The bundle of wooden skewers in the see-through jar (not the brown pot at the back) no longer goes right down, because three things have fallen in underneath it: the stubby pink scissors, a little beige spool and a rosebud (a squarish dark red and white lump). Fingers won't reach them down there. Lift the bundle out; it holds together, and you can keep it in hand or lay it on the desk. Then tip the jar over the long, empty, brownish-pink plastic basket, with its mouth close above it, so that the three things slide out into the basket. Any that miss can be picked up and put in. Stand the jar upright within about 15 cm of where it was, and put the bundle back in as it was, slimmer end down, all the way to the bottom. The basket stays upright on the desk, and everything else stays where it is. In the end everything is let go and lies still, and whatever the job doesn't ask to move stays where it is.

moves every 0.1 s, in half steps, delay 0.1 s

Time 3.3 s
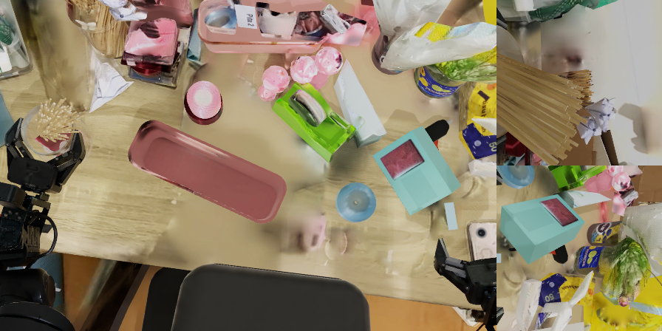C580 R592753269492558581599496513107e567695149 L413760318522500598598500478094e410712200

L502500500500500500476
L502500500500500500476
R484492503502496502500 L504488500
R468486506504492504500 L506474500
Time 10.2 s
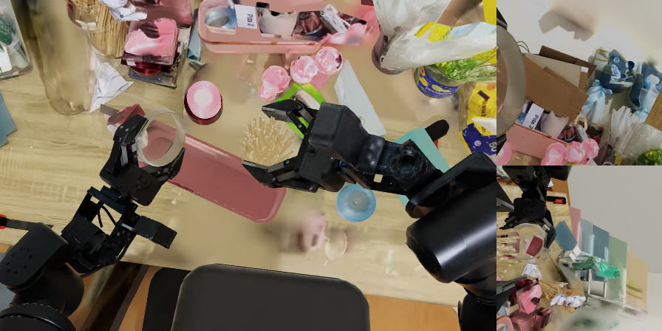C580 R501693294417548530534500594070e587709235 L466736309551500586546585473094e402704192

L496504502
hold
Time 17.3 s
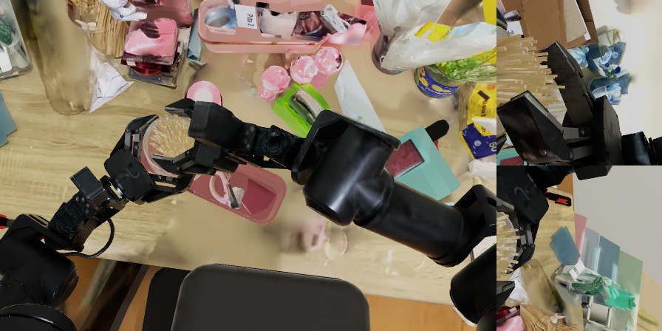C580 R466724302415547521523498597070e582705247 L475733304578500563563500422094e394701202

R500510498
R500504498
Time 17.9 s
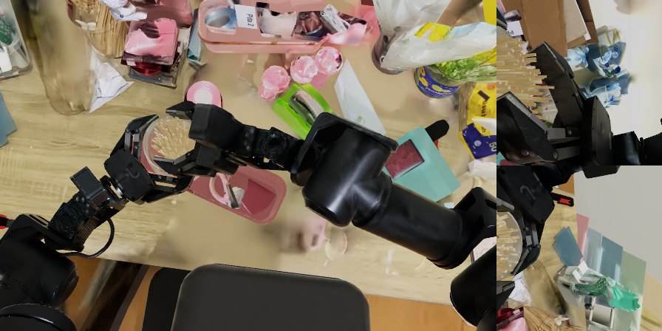C580 R466726301414548521522498597071e582705246 L475733304578500563563500422094e394701202

R514492497500500498521
R524484494500500498507
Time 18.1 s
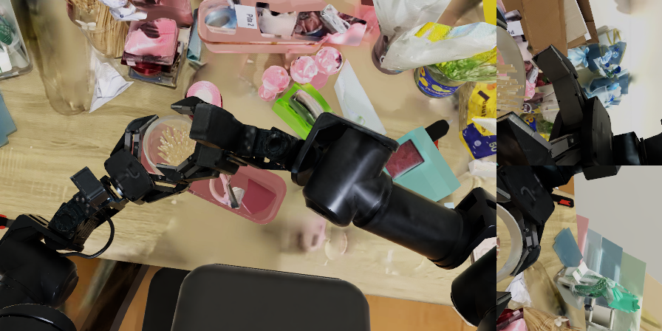C580 R466726301414548520522498598090e583705246 L475734304578500563563500422094e394701202

R546464492 L494498502500498500490
R563452489 L488498503
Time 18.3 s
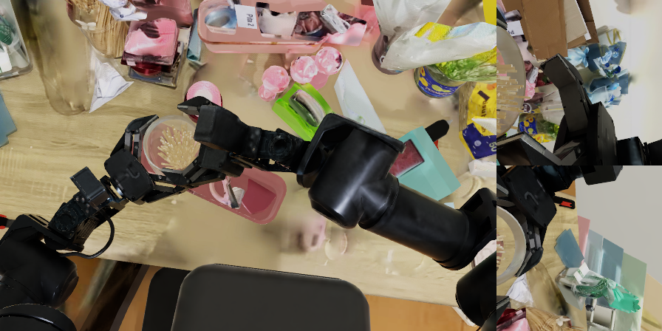C580 R469724300415548520522499598093e585704246 L475734304578500563563500422094e394701202

R579450486502504502500 L455498512500488500490
R587454483502506502500 L427498520500482500490
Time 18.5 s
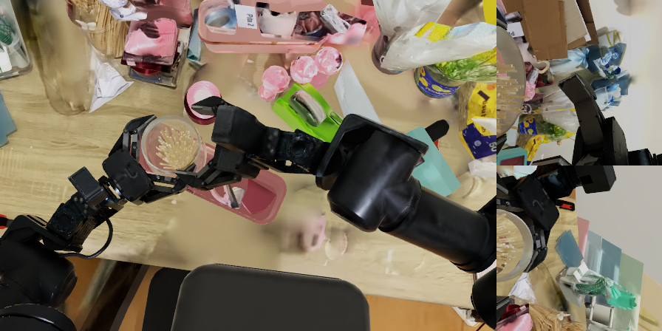C580 R475719298415548520522498598094e591702244 L473733304577500564564500423094e393701201

R598472476500514504500 L396502524500474502490
R606482474500522504500e574490400 L378502528500470502490
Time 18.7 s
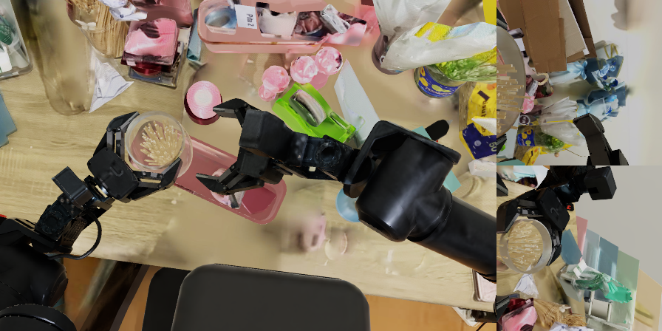C580 R484715296414546523525498597094e598700238 L465732306572499570569499428094e392699199

R608496465498524504500e573484384 L370504528500470502490
R603500464498524506500 L370504530498470502490
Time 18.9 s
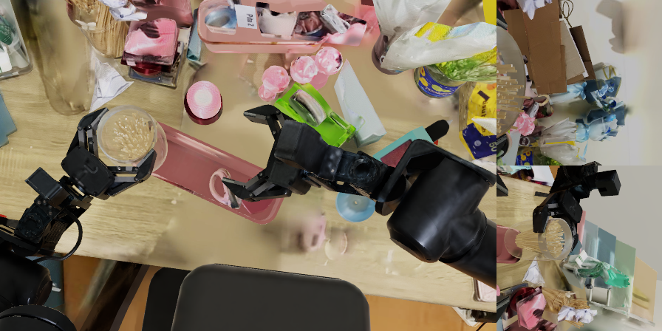C580 R494713294416545530532498595094e605699229 L453732309564499576576499436094e391697197

R580506470498518504500 L374516530498470502490
R556510478496512502500 L380528528500470502490e519512486
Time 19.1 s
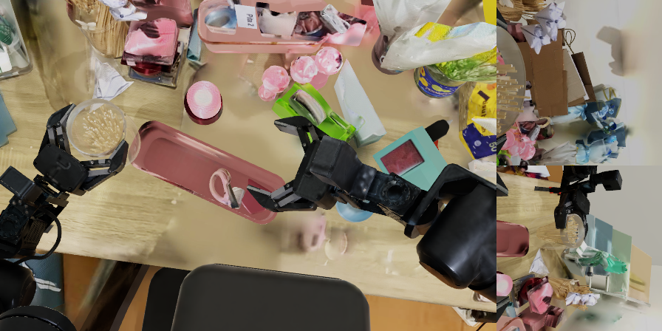C580 R504712291417542537540498592094e612696219 L441733312556500583583499444094e391696195

R525506488498506502500 L389554523500472502490e534532495
R510504495 L398566524500474500490
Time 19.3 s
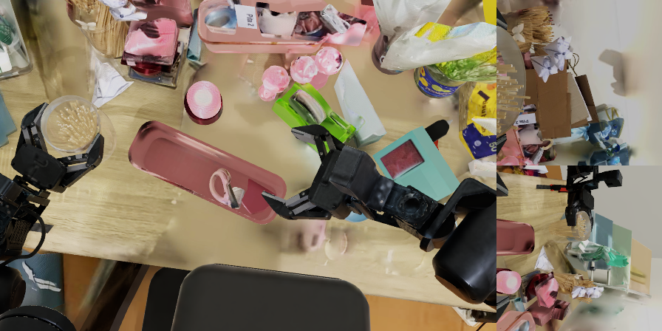C580 R508713289418542539543500590094e615693213 L429736314548500588588500452094e392697195

L423578520500480500490
L447584516500486500490
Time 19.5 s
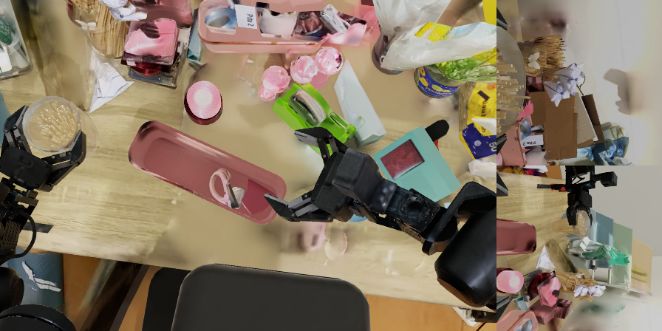C580 R508713289418542539543500590094e616692212 L420743316541500591591500459094e396701196

L473578510500494500490
L485566509
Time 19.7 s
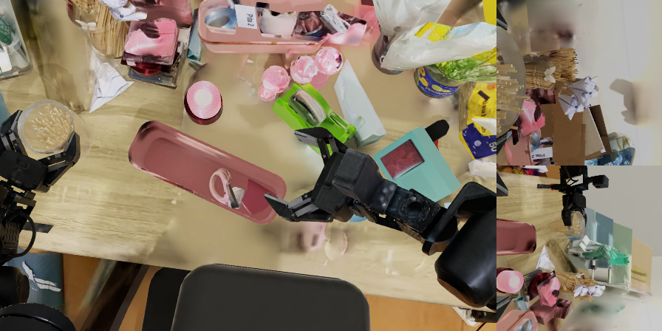C580 R508713289418542540543500590094e616692212 L416752317538500593593500462094e400706199

L494540506
L498524504
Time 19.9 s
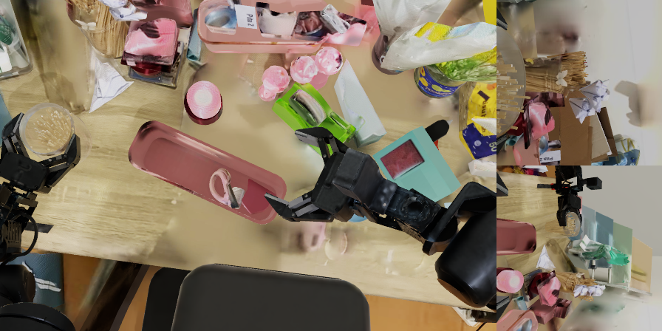C580 R509713289418542540544500590094e616692212 L414757317538500593593500462094e403709202

L500508504
L500504502
